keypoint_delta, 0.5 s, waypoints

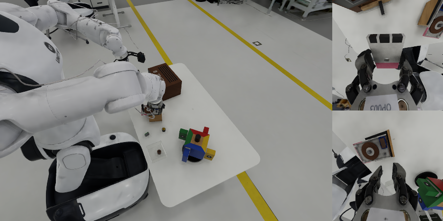R -55 728 582, 2 96 27, 99 3 -16, 28. L -222 664 811, 20 98 5, 24 0 -97, 73. Camera 865, 0 78 62, 100 0 0

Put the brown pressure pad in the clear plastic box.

R503510561494500497486497521 L500500500498500507502500494
